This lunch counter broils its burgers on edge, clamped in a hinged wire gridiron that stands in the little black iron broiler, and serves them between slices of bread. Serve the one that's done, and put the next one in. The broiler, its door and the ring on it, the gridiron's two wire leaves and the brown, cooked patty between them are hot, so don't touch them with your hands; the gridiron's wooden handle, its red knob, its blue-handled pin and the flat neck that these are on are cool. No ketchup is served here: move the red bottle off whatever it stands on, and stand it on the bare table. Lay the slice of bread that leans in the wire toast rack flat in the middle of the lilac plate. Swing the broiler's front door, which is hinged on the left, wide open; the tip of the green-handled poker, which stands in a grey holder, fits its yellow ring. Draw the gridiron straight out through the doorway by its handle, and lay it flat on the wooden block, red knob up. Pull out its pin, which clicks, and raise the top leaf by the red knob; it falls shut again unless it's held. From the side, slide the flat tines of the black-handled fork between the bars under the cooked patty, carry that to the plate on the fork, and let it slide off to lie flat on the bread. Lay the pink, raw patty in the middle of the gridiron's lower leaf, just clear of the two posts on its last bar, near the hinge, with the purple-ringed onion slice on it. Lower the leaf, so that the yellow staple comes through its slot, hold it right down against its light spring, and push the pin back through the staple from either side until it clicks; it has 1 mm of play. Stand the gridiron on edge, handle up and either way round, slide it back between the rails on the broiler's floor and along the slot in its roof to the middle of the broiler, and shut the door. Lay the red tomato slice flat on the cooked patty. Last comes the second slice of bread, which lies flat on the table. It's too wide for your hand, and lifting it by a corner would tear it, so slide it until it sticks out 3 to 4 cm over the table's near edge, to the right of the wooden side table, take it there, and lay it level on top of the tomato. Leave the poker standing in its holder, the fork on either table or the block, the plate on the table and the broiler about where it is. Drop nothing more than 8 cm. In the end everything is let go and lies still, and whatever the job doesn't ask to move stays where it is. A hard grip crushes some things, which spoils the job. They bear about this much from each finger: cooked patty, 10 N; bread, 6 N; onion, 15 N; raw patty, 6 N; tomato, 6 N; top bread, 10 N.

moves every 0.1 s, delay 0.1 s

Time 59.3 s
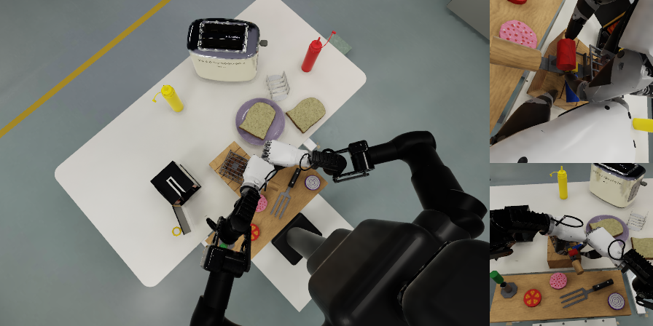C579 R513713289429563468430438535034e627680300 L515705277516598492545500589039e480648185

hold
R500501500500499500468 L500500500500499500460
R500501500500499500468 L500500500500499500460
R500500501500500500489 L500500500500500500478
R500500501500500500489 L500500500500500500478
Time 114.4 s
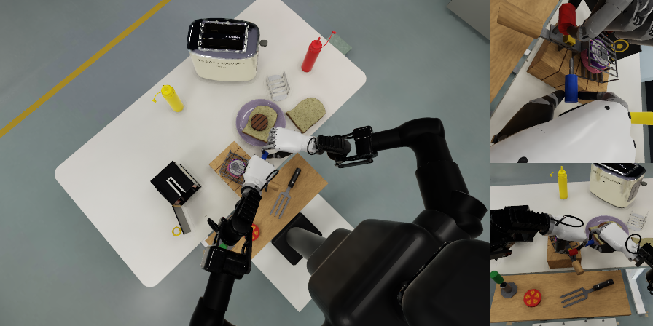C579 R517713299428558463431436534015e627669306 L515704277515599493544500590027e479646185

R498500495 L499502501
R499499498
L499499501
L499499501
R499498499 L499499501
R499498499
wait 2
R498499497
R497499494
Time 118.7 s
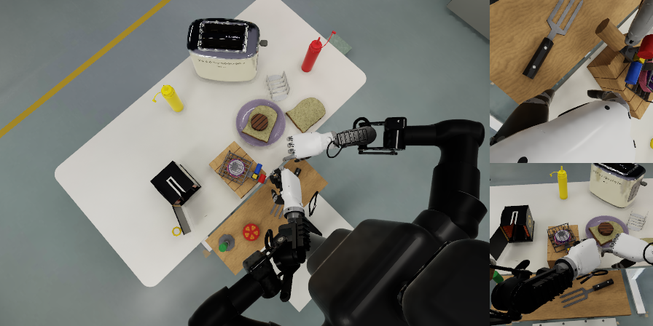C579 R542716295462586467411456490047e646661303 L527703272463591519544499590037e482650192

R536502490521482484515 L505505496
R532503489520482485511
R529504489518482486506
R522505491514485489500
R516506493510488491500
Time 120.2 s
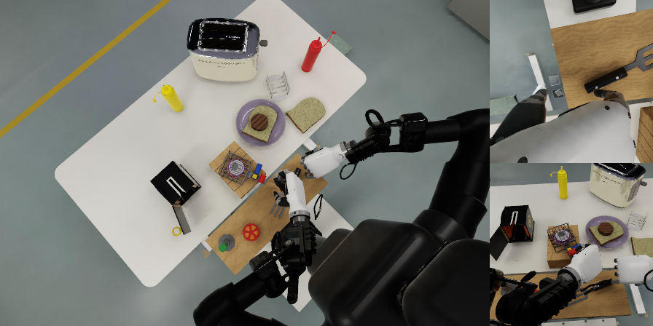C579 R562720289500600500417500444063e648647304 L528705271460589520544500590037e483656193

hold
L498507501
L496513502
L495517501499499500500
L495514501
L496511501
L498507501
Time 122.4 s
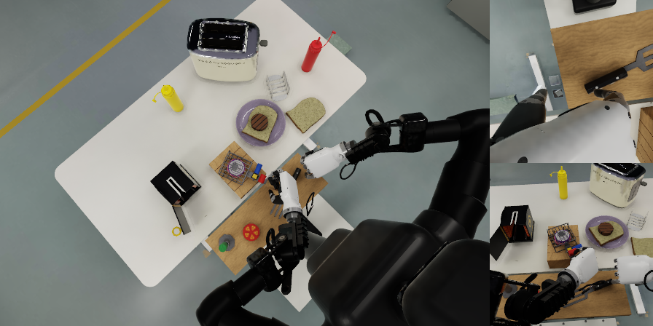C579 R562720289500600500417500444063e648647304 L525714273459589520543499590038e484660192

L500501500500499500460
L500500500500500500481
L500500500500500500481
L500500500500500500481
L499486499500499499490
L498472498500499498490
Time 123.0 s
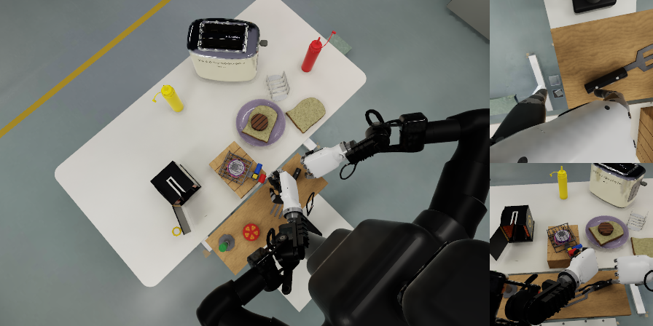C579 R562720289500600500417500444063e648647304 L525714272460590519542500591024e483660191

L486461493503493490490
L475459487505487481490
L469463484505485476490
L470467483504485474490e494499442
L470471485504486474490e499499445
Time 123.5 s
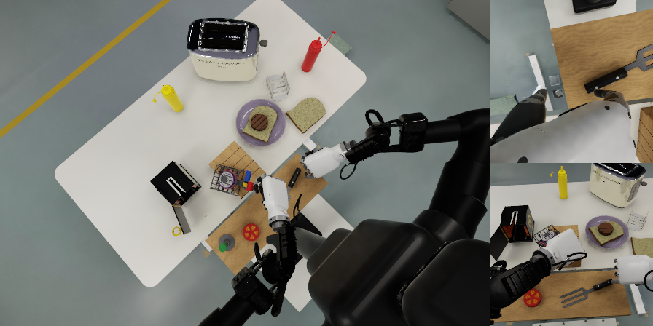C579 R562720289500600500417500444063e648647304 L516698266485597517523487596024e479654175

L471476487504487472490
L471481488502488472490
L470484490501488473490
L469484491502487474490
L468487491502485474490
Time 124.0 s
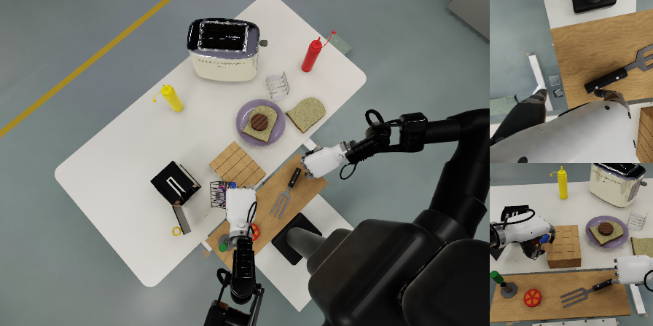C579 R562720289500600500417500444063e648647304 L505688260528594521496479598024e480651154

L464490491503483475490
L461491490503482476490
L454494490503480477490
L449496491504478479490
L445499493504479480490
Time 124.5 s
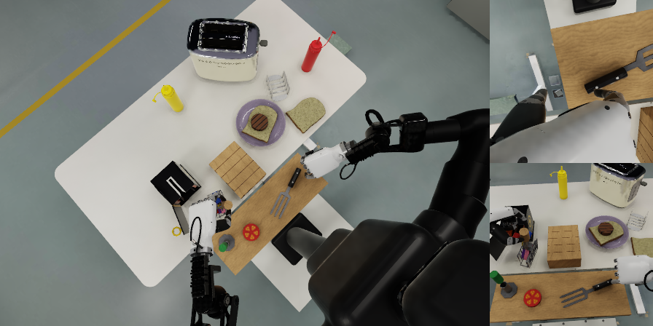C579 R562720289500600500417500444063e648647304 L484683254560567543453486587024e484648142

L443501495504481480490
L451502497503485484490
L462502499502489487490
L481500500501495493490
L494498501
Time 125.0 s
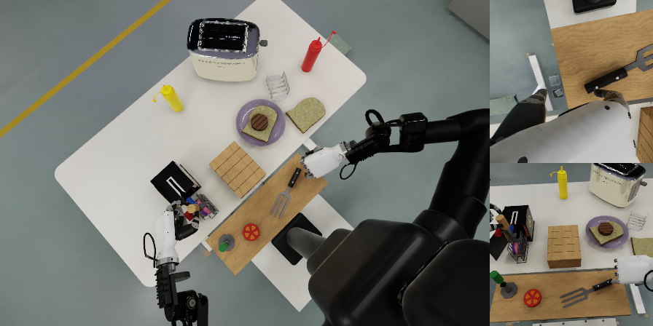C579 R562720289500600500417500444063e648647304 L462684252563546562430500571024e485650141

L501497502
L500497501
L500498501
L500498501
hold
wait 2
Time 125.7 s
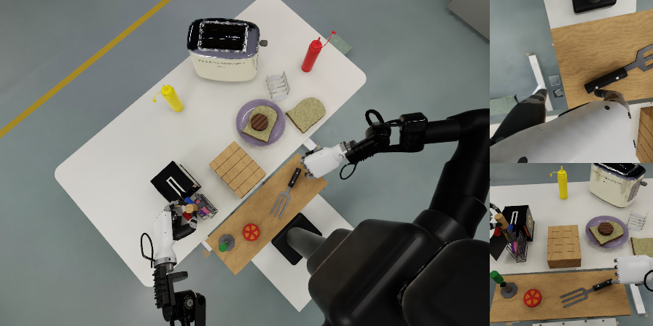C579 R562720289500600500417500444063e648647304 L461683252563545563429500571024e485650142

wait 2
L500499500497500504490
L500499500493499508490
L501499500495500506490
hold
L500502498
hold
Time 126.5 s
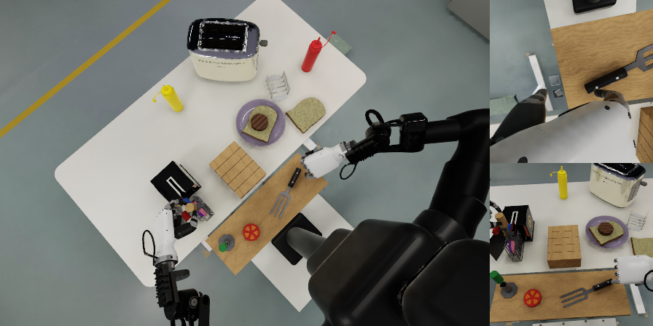C579 R562720289500600500417500444063e648647304 L461683253559553560429499570024e484649143

hold
hold
hold
L498501502
L496501504
L495500506
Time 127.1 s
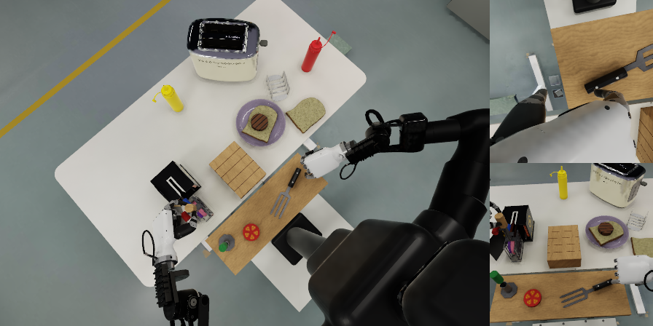C579 R562720289500600500417500444063e648647304 L460683252559554560429500570024e484649143

L495499507
L495499506
L494499506
L494500506
L495500506
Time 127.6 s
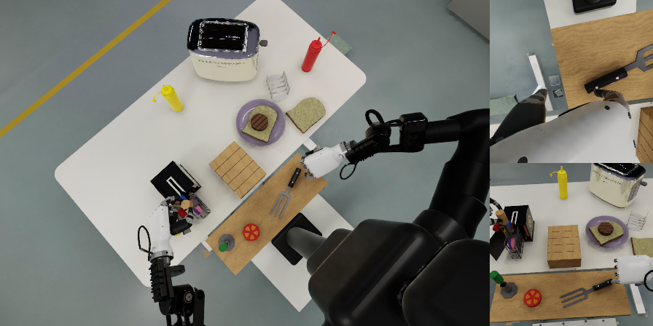C579 R562720289500600500417500444063e648647304 L458683255559554560429500570024e483650146

L497500504
L497499505
L496499506
L495499506
L494500506
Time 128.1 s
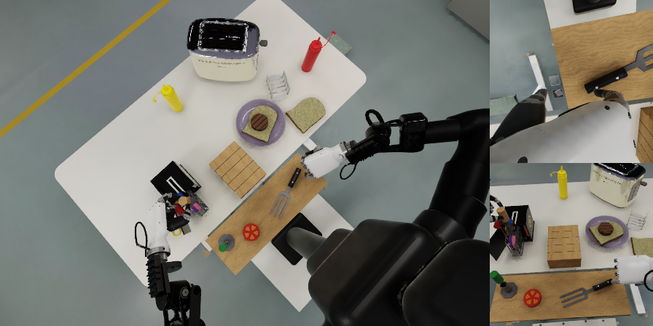C579 R562720289500600500417500444063e648647304 L456683257559554560429500570024e482652148

L495500506
L495499506
L495499506
L495499507
L495500507
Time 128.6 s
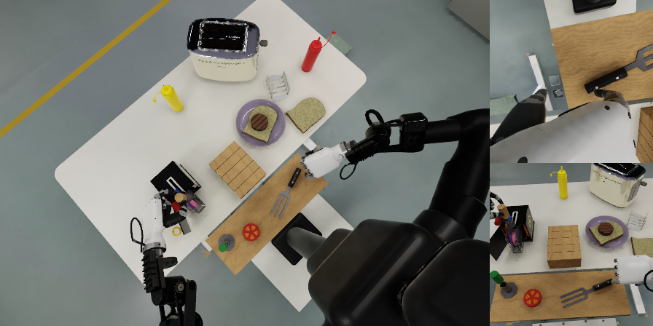C579 R562720289500600500417500444063e648647304 L453683260559554560429500570024e481653152

L495500506
L495500506
L495499506
L495499506
L496499504
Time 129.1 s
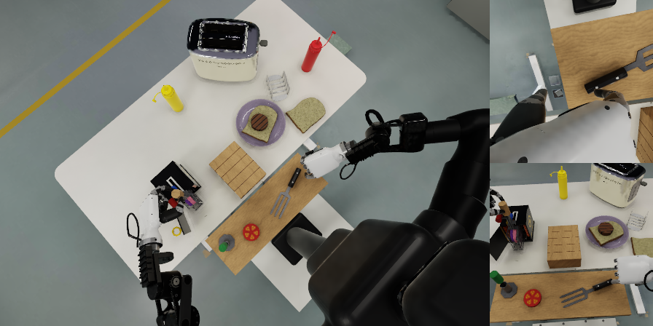C579 R562720289500600500417500444063e648647304 L450683263559554560429500570024e480654155

L497499505
L496500506
L495500506
L495499506
L495499506
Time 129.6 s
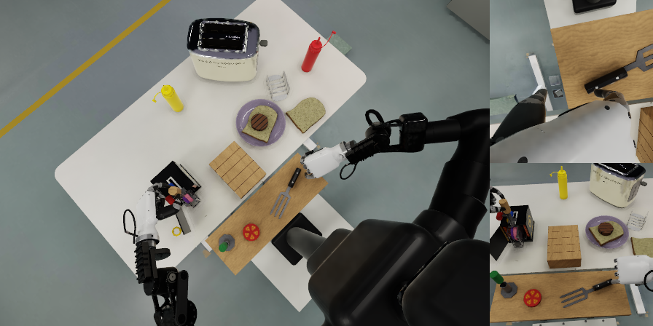C579 R562720289500600500417500444063e648647304 L448683265559554560429500570024e479654158

L495499506
L495500506
L495499507
L495499507
L495499506
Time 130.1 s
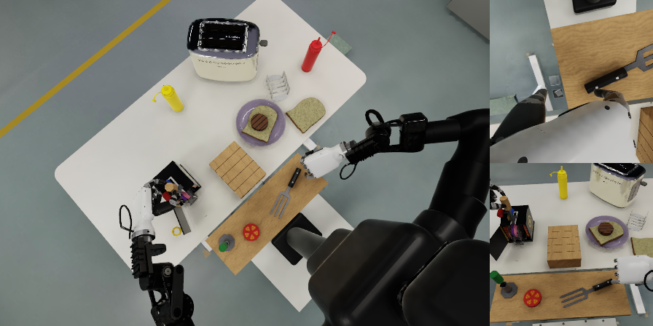C579 R562720289500600500417500444063e648647304 L445683267559554560429500570024e479655162

L495500506
L495500506
L495499506
L495500506
L495501506
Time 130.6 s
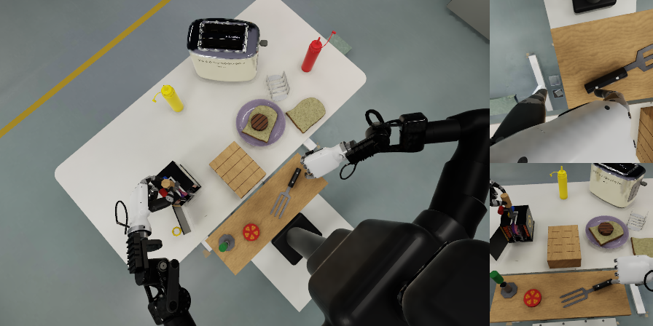C579 R562720289500600500417500444063e648647304 L442683270559554560429500570024e479655166

L496501506
L496501506
L495501506
L495501506
L495502506
